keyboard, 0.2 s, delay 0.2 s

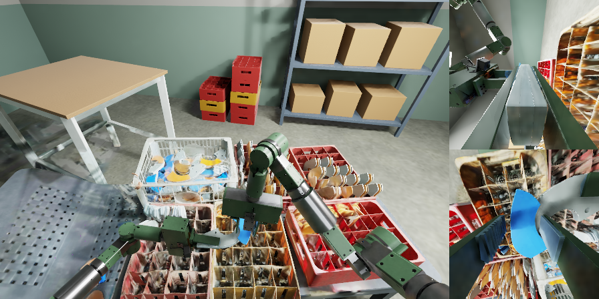R 62 596 362, -6 100 -2, -98 -6 17, 46. L -31 621 333, 99 1 -15, -1 100 0, 12. Base. Camera 908, 0 62 79, 100 1 0

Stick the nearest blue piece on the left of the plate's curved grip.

R> d1 r1 w1 x28 L> x12
